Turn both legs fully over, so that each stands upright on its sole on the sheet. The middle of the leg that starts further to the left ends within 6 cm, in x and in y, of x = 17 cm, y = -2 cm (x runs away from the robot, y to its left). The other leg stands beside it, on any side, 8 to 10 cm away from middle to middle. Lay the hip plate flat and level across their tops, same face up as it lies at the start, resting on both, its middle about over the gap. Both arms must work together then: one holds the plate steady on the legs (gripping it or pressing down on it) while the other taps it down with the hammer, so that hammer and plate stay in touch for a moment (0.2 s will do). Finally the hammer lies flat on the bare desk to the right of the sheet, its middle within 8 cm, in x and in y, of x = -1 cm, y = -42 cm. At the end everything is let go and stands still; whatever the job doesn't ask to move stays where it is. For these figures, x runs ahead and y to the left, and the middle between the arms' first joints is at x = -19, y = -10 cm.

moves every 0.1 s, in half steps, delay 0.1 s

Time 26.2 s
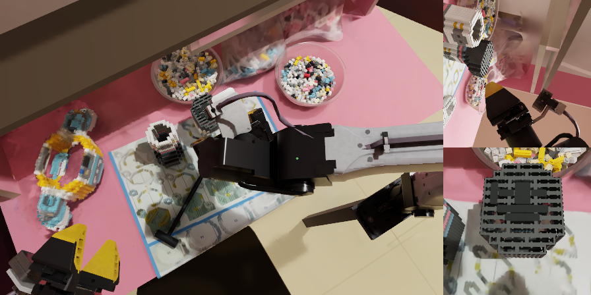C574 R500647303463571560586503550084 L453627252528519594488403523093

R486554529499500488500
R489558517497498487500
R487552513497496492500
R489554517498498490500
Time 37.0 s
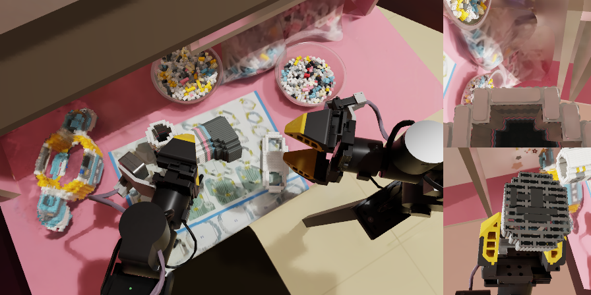C574 R527626287405520523516597483093 L487633289527527592506404527062

R521482515545490473500 L468504493497516550490
R520482514545486473500 L468502493497516550490
R520488514544482470500 L466504492495516551490
R517492515544480470500 L463504493495516551490
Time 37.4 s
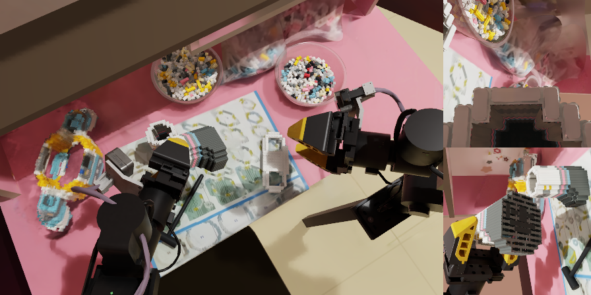C574 R531627290409533524535594503093 L481635288525539589531410531062

R515492514542476470500 L463502493496516552490
R513496513540474469500 L462504495496516552490
R513494513540472469500 L463506493495516551490
R513494513539470470500 L462506495495516551490
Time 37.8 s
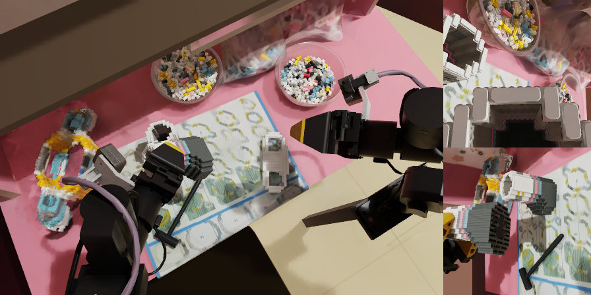C574 R534627293414546522550583523093 L475636286521549584554422532062

R515494514539468470500 L461508494492516552490
R515492514537464471500 L458512495492514552490
R516492513536462473500 L455516496491512554490
R514492512532460476500 L452522494489512553490
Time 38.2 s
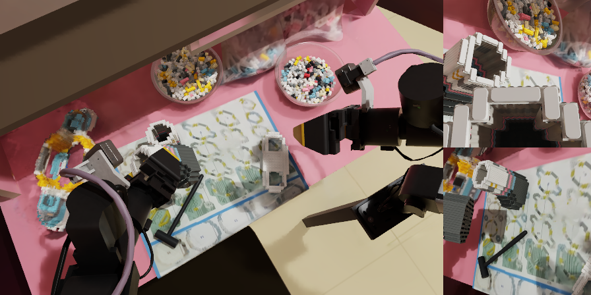C574 R537628296420557519559568543093 L471637284516557581573438529062

R515494510530458479500 L449530495487510554490
R515494510528456480500 L449534495485510553490
R516494508526456484500 L451538496485510553490
R515492510524456487500 L450542497485510553490
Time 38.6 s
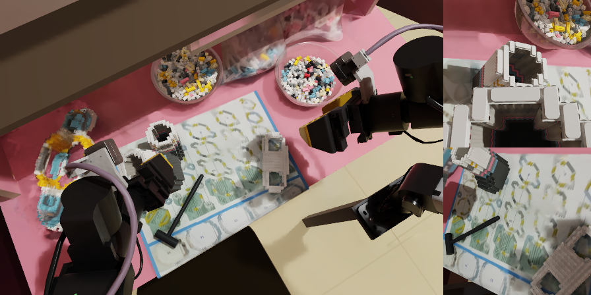C574 R540629299427567513559553561093 L465640283507563577588459526062

R515492510522456491500 L451546500485510553490
R515492510521454493500 L452554503484510555490
R514490507521454497500 L458568508486508551490
R514488507520456501500 L462584508484506546490
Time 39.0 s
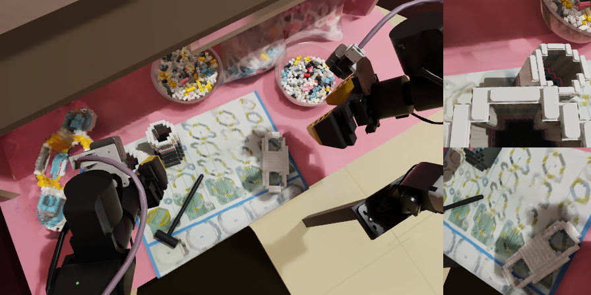C574 R544630302431572505551543575093 L460643285496565576596483520062

R508488502514466503500 L474584494480502530490
R508490502513470504500 L483590489479500519490
R511492501509474504500 L490580493486500511490
R513494502507476504500 L492584494486498506490
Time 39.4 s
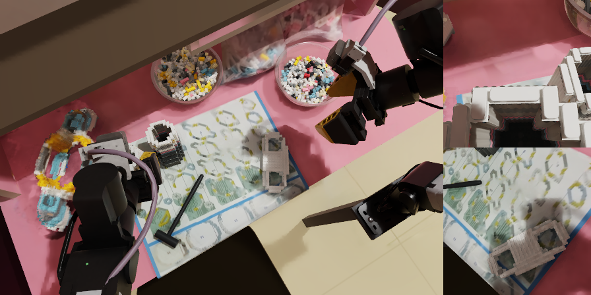C574 R546630304432573499539537584093 L456649288488564575598497519062

R509492500506478505500 L496584487482498504490
R507490499506480505500 L496576485483498503490
R507490499504484506500 L496568485486498502490
R505492498504486506500 L497564483486498502490
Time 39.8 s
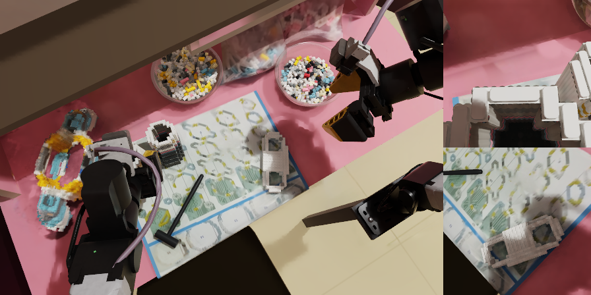C574 R548630305432573495531535588093 L455654290487565575598499519062

R505492498502488505500 L496564482486498502490
R507492499502488505500 L496564482486498502490
R507492499501490507500 L496566482486498502490
R504492497501492507500 L497560479486498502490
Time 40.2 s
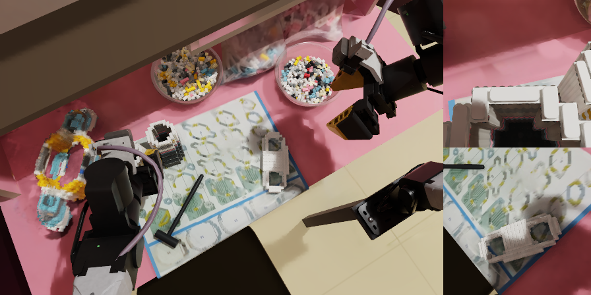C574 R550630306432573493526534590093 L455657292487565575598499518062

R500490496499494506500 L496554476486498502490
R501492494 L496548476486498502490
R501492494 L496546476486498502490
R500492496 L496546476487498500490
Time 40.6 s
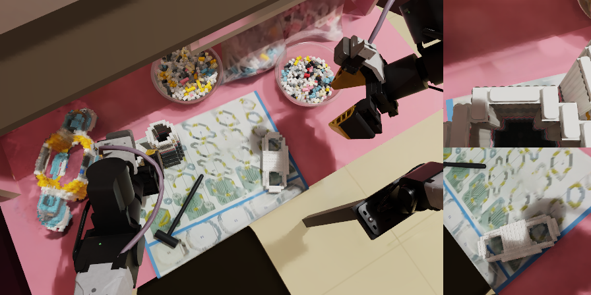C574 R550630306431572491523533591093 L455658292487565575598499518062

R499494497 L496546476487498500490
R499496497 L499538479488498501490
L499522488495498502490
L498510495
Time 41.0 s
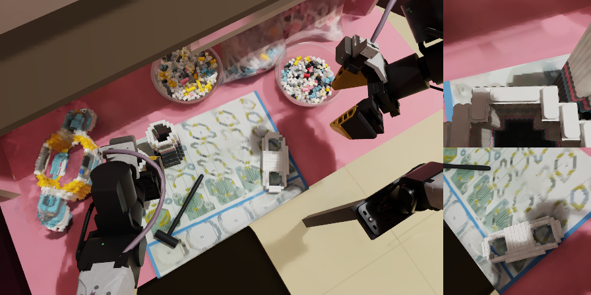C574 R550629305430571491522534591093 L455663289487569571598500518062

L497506496
L499506497
L499504497
L499504497
L499504497
L499504497
L499504497
L499504497
L499504497
L499504497
R474506489504490497460 L500502500498500499525
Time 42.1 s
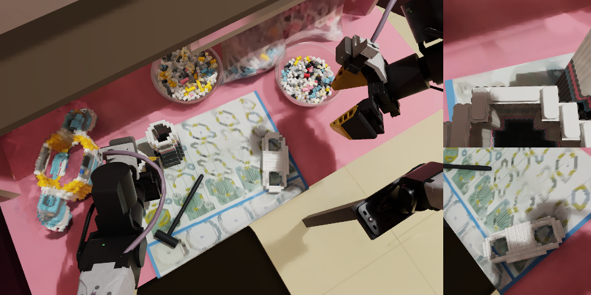C574 R550629305430571490522534591093 L455663289486568571598501519062

R448512479508478497460 L499500502498500499525
R428518470511468496468 L501498503498500499517
R426524470510466494486 L504490506
R448520479508476493493 L503488508
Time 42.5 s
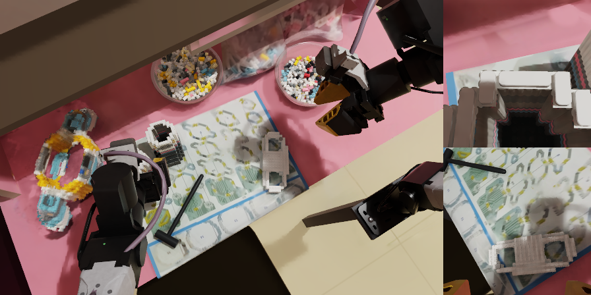C574 R541630302431571483509531595044 L454665288485570570598501520086

R447518480512472495500 L504462504507502499500
R441516479515466496500 L507436499512502499500
R433518478517460497500 L510404494518502500500
R439520479519460498500 L513380493524502501500
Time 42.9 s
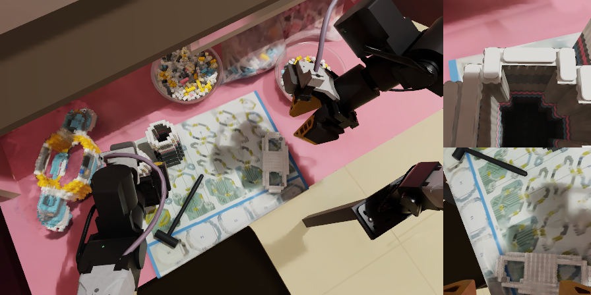C574 R531633297438573473490528596041 L455663285485572568598502520086

R452514485518466500500 L513386497522502500500
R452512485520466501500 L506386492521504499500
R446514482520462501500 L503386481516506499500
R453514483518466500500 L503392486518506500500
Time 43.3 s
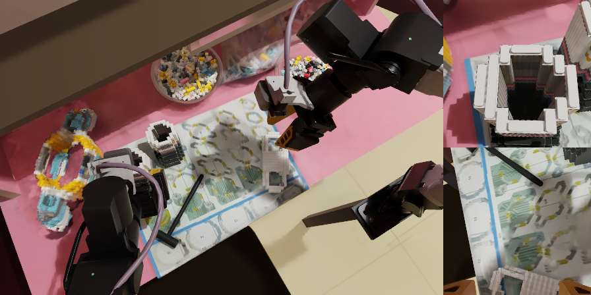C574 R523634294442575467475522594041 L456654279485571569598502519086

R454518484518464500500 L493400479516514499500
R453516481520462501500 L483414462509518500500
R455516482518466500500 L485422463509520500500
R453520479518464500500 L490418466511526501500
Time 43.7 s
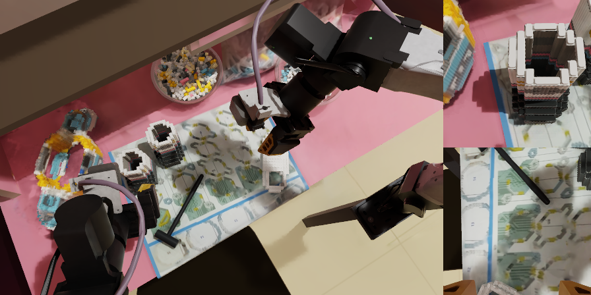C574 R515636292448577463458516590041 L452647270486573567598503518086

R448520479519460498500 L487420458508532502500
R456518480516466499500 L494426468510528503500
R450522479518462500500 L500428473512530504500
R444522474520456501500 L502436465506528501500
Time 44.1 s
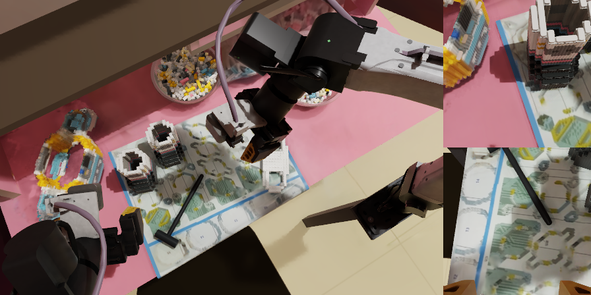C574 R507637289455579459443511582041 L449643261491577563599503510086

R427526468521450502500 L498440463506524501500
R428530469521452499500 L500438478513522502500
R448526479518464500500 L505442494516520504500
R458524481515468501500 L510450503515516501500
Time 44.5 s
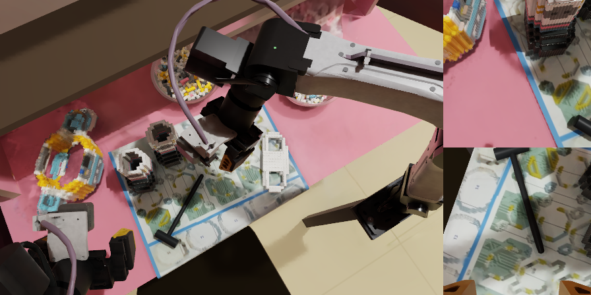C574 R495640284466583455425505566041 L447641252498581559600501503086

R467520481514472498500 L511456505513512500500
R465522480513474497500 L510458507513508500500
R475524483510480498500 L507458508513506500500
R479524485508484497500 L506456510515506501500
